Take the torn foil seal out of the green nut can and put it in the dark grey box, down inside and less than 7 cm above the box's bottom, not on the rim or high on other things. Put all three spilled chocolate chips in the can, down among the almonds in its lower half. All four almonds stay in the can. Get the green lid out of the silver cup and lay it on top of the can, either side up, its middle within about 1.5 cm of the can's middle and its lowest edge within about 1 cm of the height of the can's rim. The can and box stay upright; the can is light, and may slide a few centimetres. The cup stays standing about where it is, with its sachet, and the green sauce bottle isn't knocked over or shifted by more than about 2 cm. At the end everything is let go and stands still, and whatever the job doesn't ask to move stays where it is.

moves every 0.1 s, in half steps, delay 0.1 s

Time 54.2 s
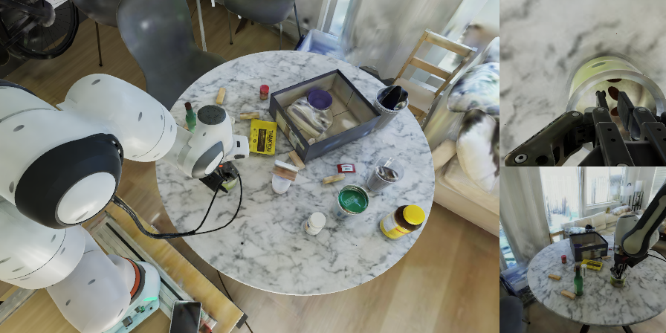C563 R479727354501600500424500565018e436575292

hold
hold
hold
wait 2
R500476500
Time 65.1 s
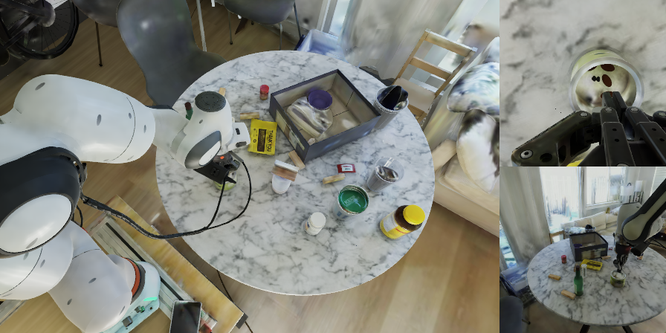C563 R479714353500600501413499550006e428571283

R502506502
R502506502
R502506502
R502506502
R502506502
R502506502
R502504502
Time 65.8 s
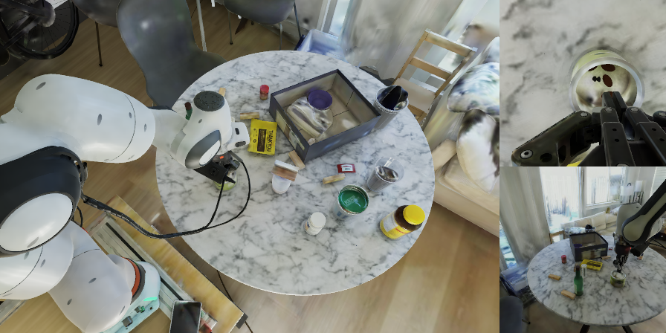C563 R479714354501600500414501551006e428571283

hold
hold
hold
hold
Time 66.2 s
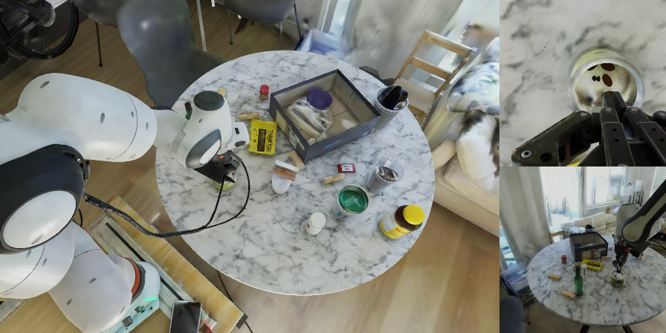C563 R479715354501600500414501551006e429571284

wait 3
R498518498
R500536498
R500558498
R499574496
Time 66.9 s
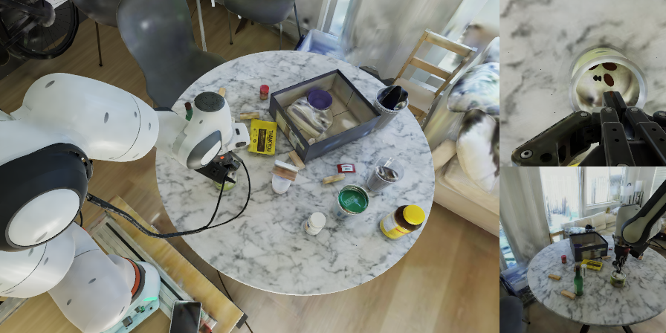C563 R479717354501600500414501551006e431572286

R497570495
R497558495
R499536496
R503516497
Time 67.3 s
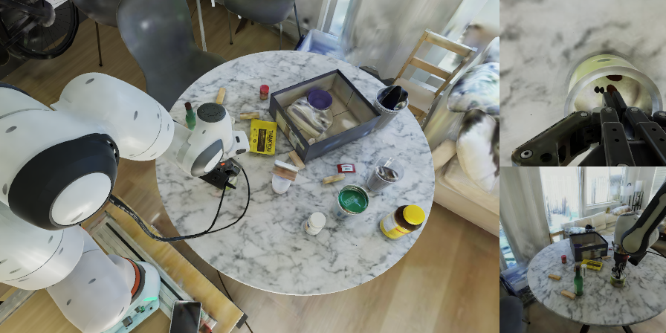C563 R479727354501600500414500551006e436574291

R504504499500502500514
R506500499500502500512
R504498499500502500511
R503500497
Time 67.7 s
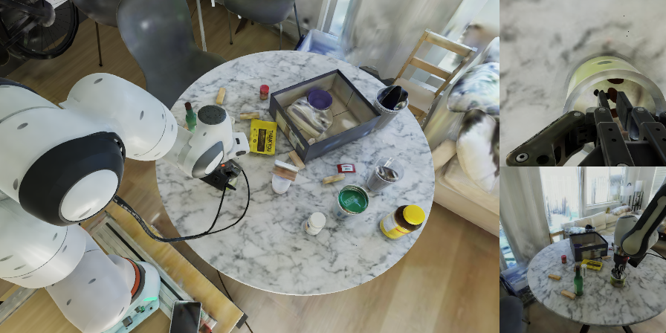C563 R479727354501600500414500551019e437575292

R503500497
R503500497
R503500497
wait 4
R500476498
R500452498
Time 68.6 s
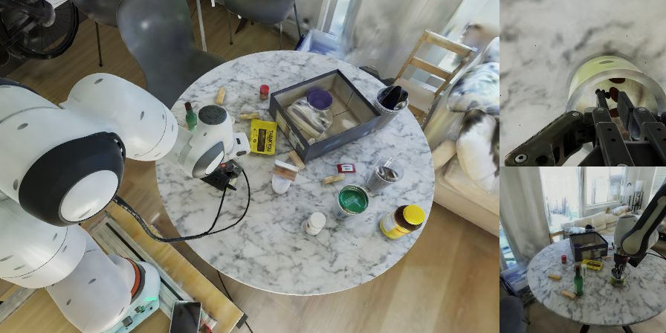C563 R479727354501600500414500551018e436575291

R498414498500504500500
R497380493498508502500
R511348486500520502500
R525328479500532502500
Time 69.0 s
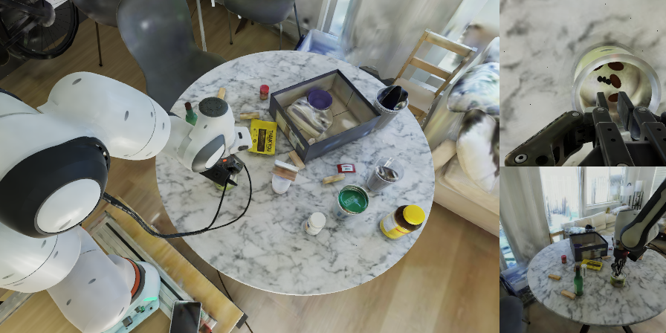C563 R482716355501600500416501555018e431572285

R557332465500542502500
R581346456500546502500
R605372449499548504500
R618396447499548504500
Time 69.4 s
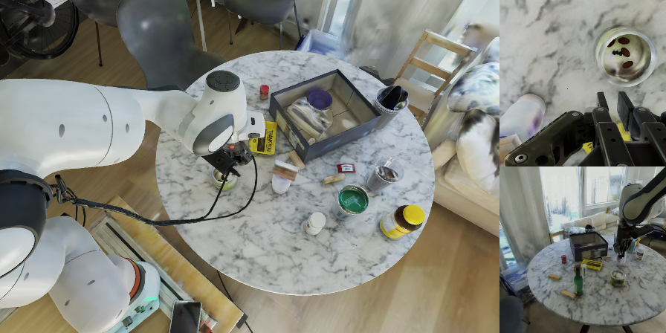C563 R494692350503600501431502572018e423569275

R630420448499548506500
R638434450499548506500
R645452453499548506500
R650464456496548507500
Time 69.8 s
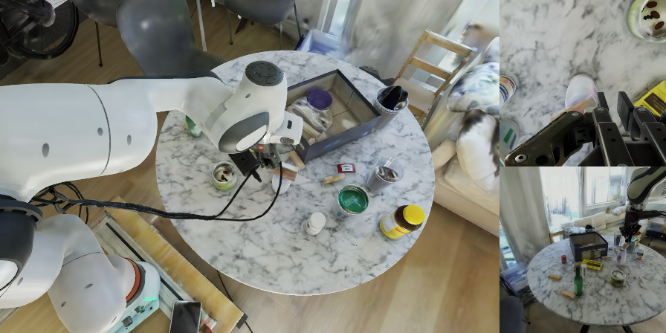C563 R516680341504600502451500587018e426569274

R656478458496548507540
R660486461496548507540
R664494461496546507540
R663502463498546508540
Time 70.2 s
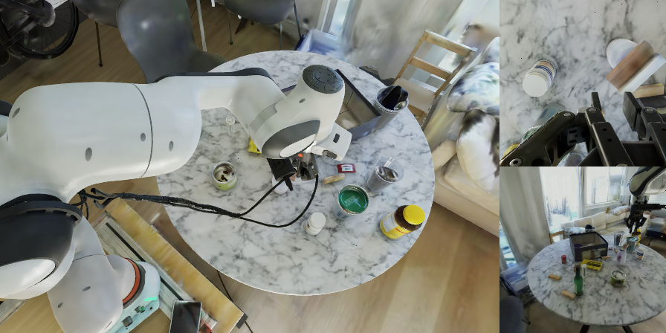C563 R540676332504600500475501597038e438572278

R665512466498548508540
R664520468500548508540
R662538471500548508533
R659552475502546509524
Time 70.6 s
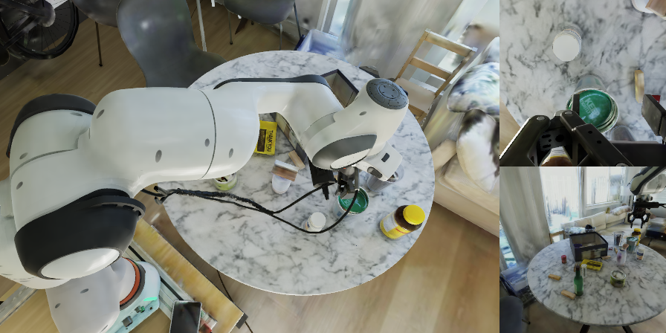C563 R564677323504600499500501600073e454580284

R628570484502540509515
R601582495503536507507
R560574509501524506500
R531560517501514506500
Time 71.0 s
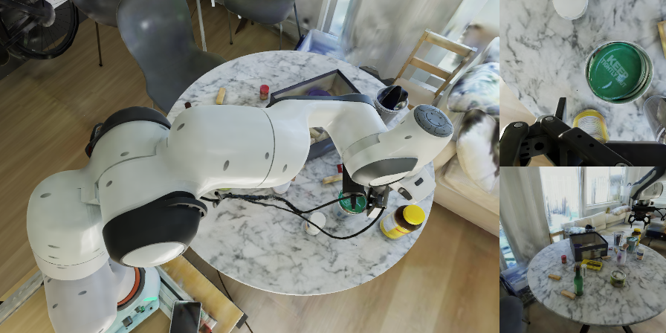C563 R581689318502600498520501598088e467590288

R514532521503506505500
R506510522
R502498519
R501494516
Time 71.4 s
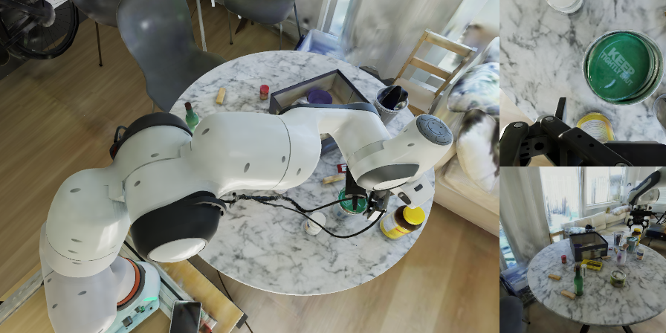C563 R583693319501600498522502597088e472594290

R499496516
R495500513
R494502511
R494502509
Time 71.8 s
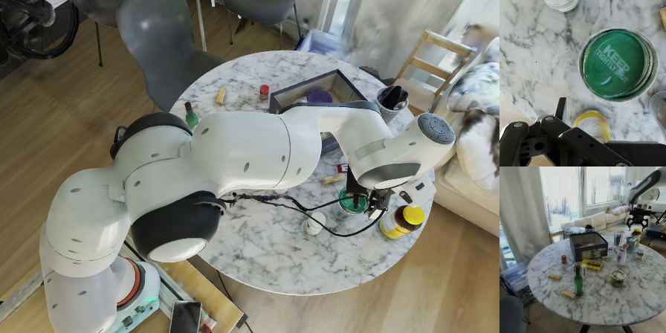C563 R584693319501600499523501597088e472594290

R494502509
R494502509
R494502509
R494502509
R494502509
R494500507
R497500505
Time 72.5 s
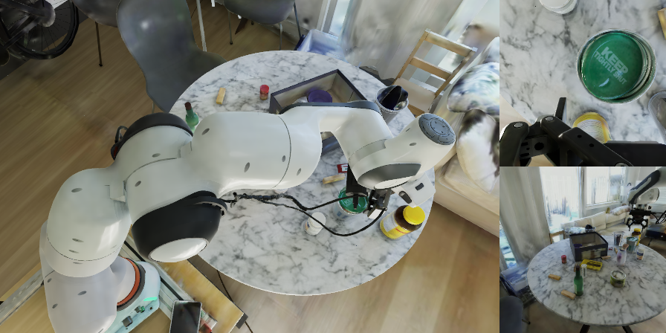C563 R583693320500600500523500597088e472595290

hold
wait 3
R488518497500496500500
R479536493500492500500
R470560489500490500500
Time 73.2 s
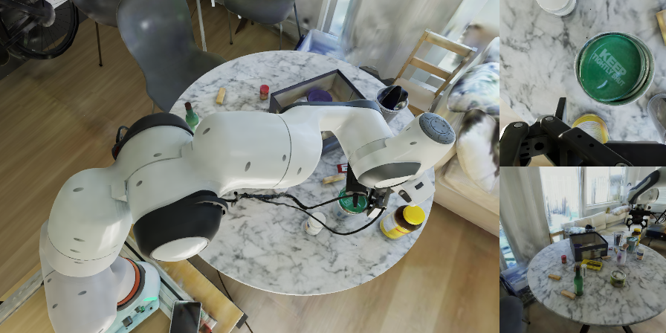C563 R582694320499600499522501597088e472595290

R466576487500488498500
R473576490501490496500
R481570494501494494500
R490554498503496495500
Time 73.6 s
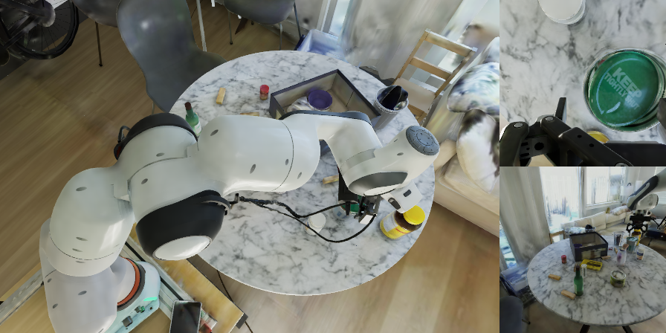C563 R579706319498600498519502598088e473596291

R494542499503496495500
R496534499503496495500
R498532500503496495500
R498532502503498495500
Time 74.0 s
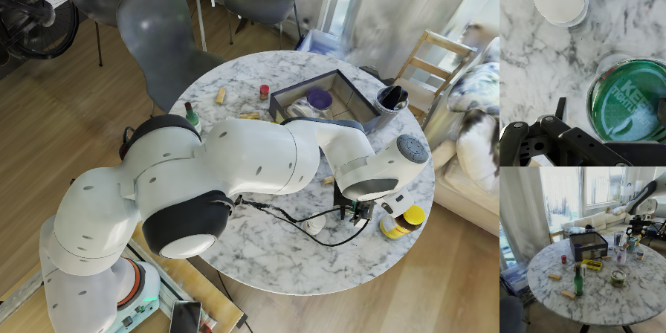C563 R578710319498600498519502598088e474597291

R498532502503498495500
R496524501503498495500
R496520499503496495500
R494516499
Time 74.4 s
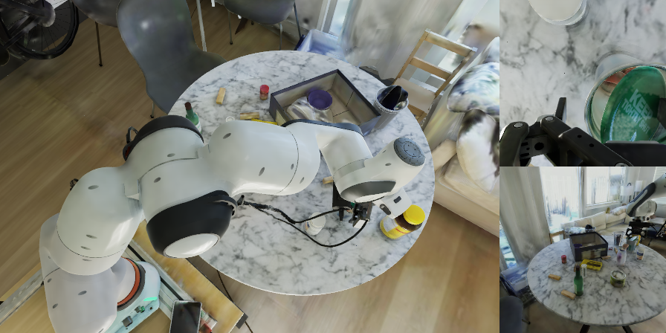C563 R579712319498600498519502598088e475598292

R495514497
R494512499
R494512499
R494510499
R494510499
R496510499
R496510499
R496510499
R496510499
R496510499
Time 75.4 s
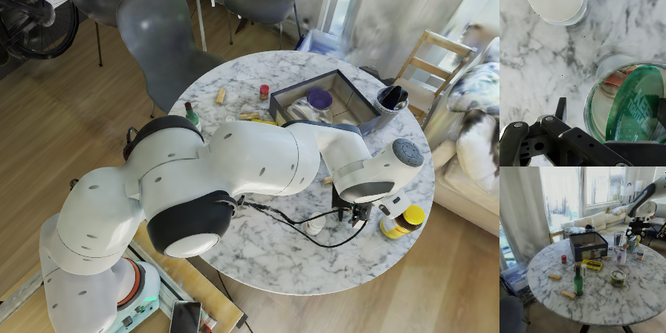C563 R579713319499600499518502598088e475598292

R494508499
R493502496
R495496495
R497492497
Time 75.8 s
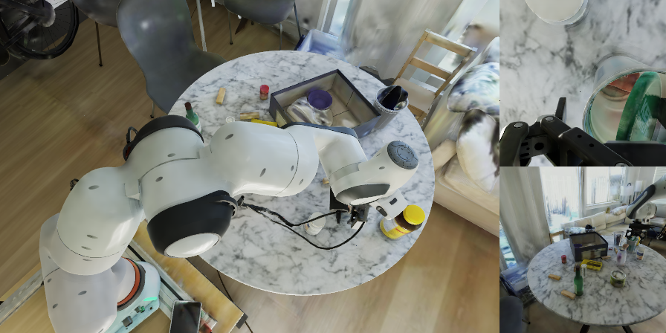C563 R578715319500600499517501599088e474598292

R497492497
R497472497
R497452497
R496430499
R494412499
R491416506
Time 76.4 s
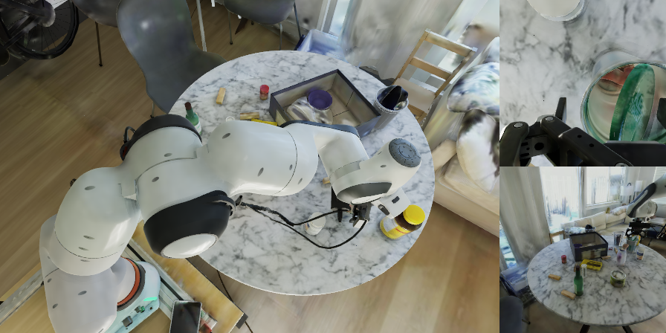C563 R580710320502600500517499599088e473596291

R492428510
R491450512497500505490
R495470513497502505490
R496478509495502503477
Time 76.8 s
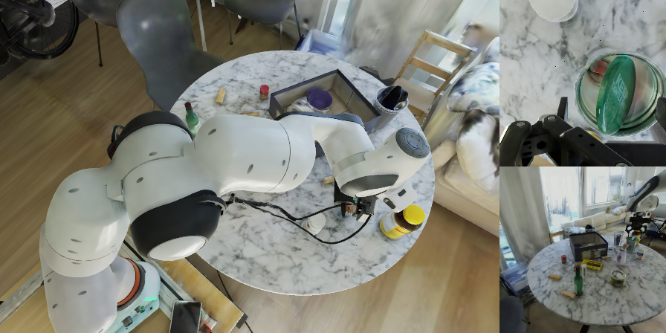C563 R579703322502600502516498599077e471594290

R499480506495502503484
R499478504495504503471
R499476504495504503481
R499474504495504503474
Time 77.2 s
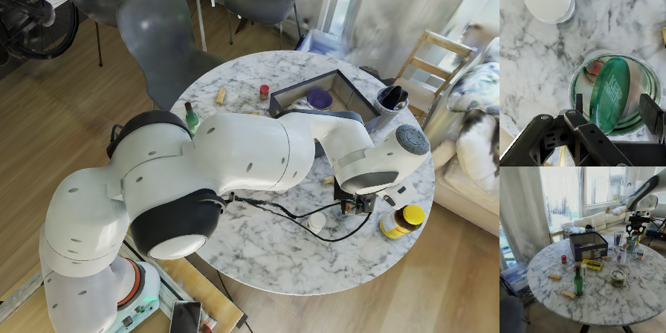C563 R579702323502600502516498599049e471594290

R499472504495504503484
R499472504495504503473
R499474504495504503480
R498476502495504503470
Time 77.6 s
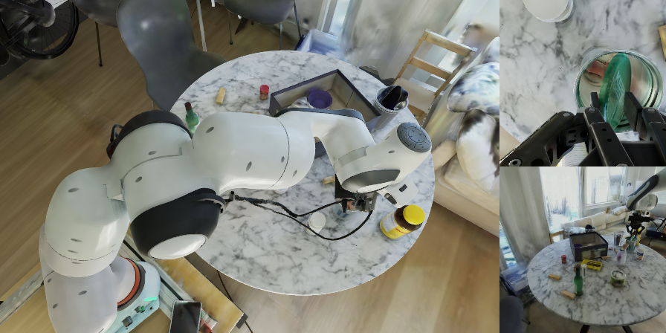C563 R579701323502600502515498599022e471594290

R496478501495504505479
R496480499495504505480
R494484499495506505486
R495490497493506505492
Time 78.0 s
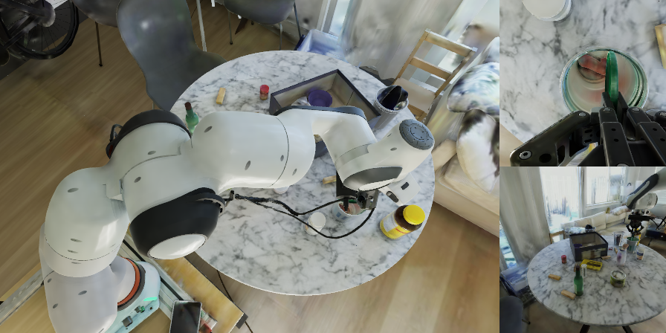C563 R579700324502600502515498599008e471594290

R497488497493506503492
R497488497493504503492
R497488497493504503492
R497488495493504503492
R497488495493504503492
R497488495493504503492
R497488495493504503492
R497488495493504503492
R499488496495504503492
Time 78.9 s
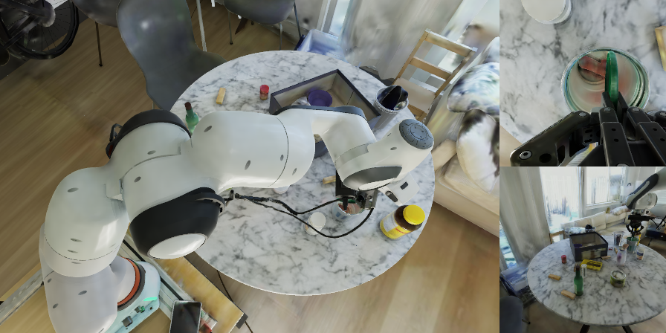C563 R579700324501600501516499599008e471594290

R503490497
R503492497
R503496497
R503498495
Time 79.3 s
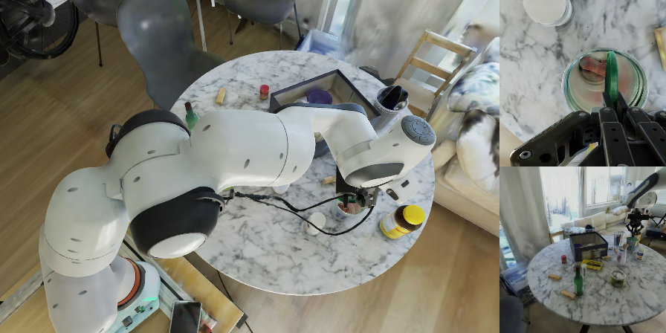C563 R579699324500600500517500599008e471594291

R503498495
R503498495
R503498495
R503498495
R503498497
R503500497
hold
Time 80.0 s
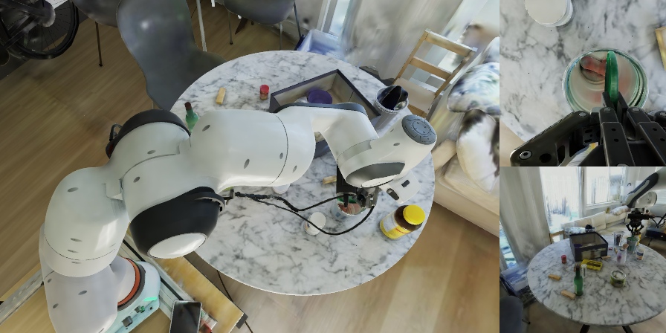C563 R579698324500600500517500599008e471594291

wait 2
R502476498
R502448498
R500410500
R496380501
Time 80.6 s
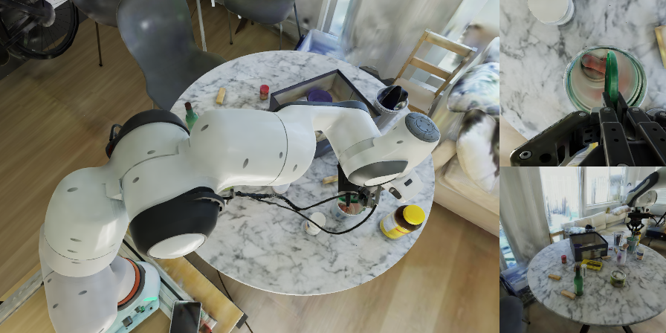C563 R579694324499600499517501599008e469592290

R457364511508492500492
R418362521514484501492
R370384534520476502492
R331410544524472503492
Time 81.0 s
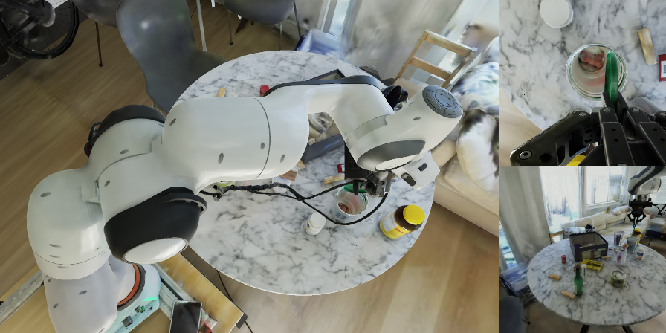C563 R575674326500600502514498599008e462586287

R301440550526470503492
R285458550528468504492
R281476549528468502492
R286488546529470498492
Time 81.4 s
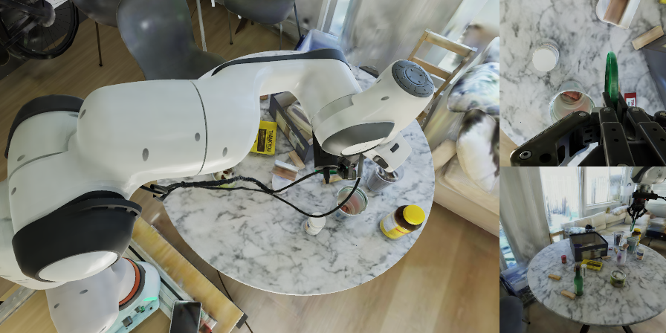C563 R549664334494599512500488599008e444575280

R290502545529470496492
R292514544529472496492
R297528542529472496492
R301538539530474494492
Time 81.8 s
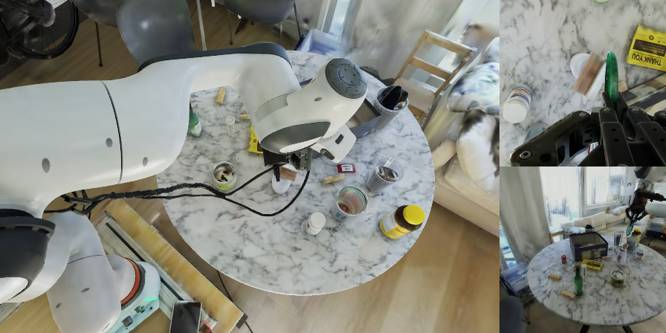C563 R520664342489597522487477597008e426569272

R310558537530474494492
R319574535530474494492
R341602527530474494492
R360626521530476492492
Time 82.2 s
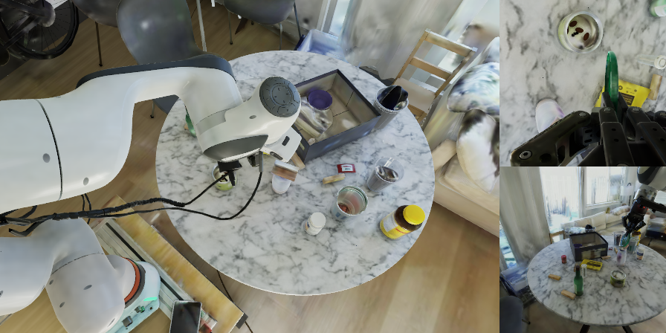C563 R490675350483593533474463589008e415568265

R404636510526478493492
R438638501522482492492
R475612495516488493492
R498588491510494492492
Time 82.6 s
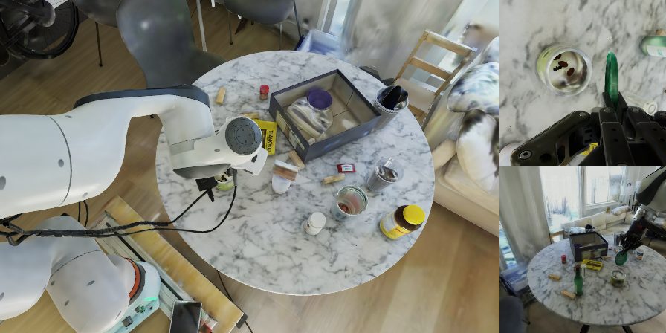C563 R478691352479589540466455583008e415568265

R510556492506498491492
R511530494504500491492
R511514496504502493492
R509506496506502493492
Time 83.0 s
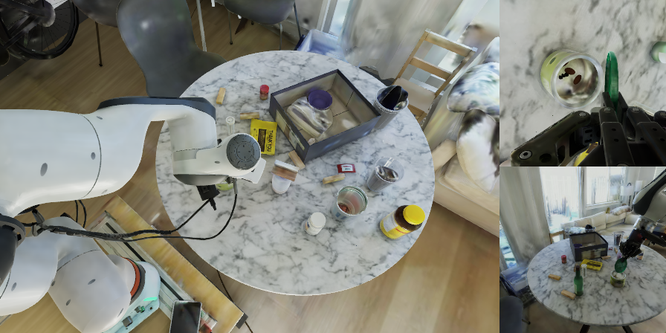C563 R479698351478589540465455582008e419568268

R509506496506502493492
R509506496506502493492
R509506496504502493492
R509506496504502493492
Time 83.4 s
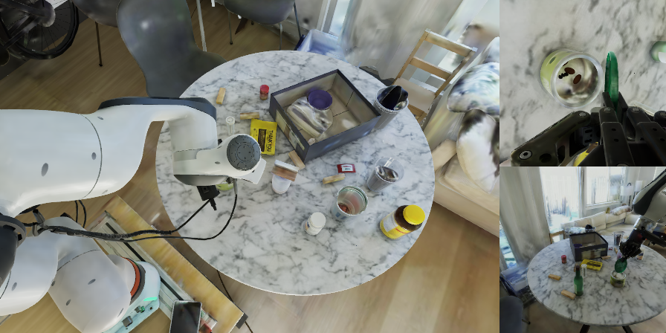C563 R479698352478589540465454582008e419568268

R509506496504502493492
R509506496504502493492
R509506496504502493492
R509506496504502493492
R505508495503502495492
R501508494
R499506496
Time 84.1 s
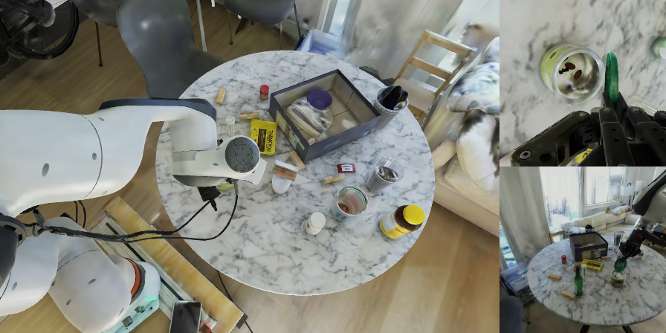C563 R480698351481589542464454581008e419568268

R499502496
hold
hold
hold
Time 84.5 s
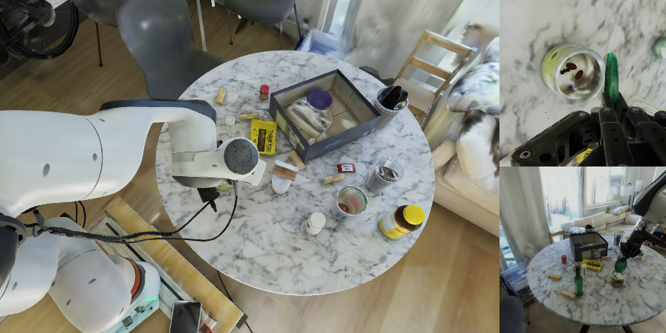C563 R480698351481589542464454581008e420568269

R498518498
R498538498
R498550498
R498558498
R502544500
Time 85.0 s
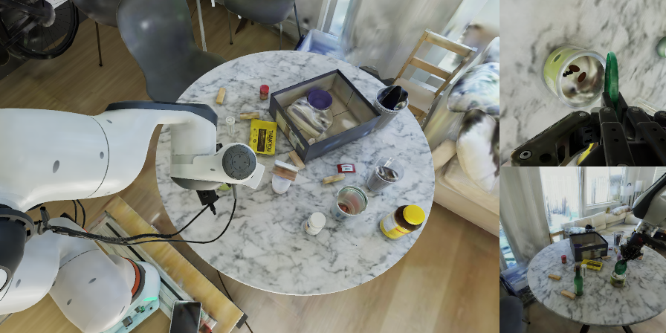C563 R479703351482589543464453581008e421568270

R503526503
R505516503498500500514
R507510506
R507514506500500498514
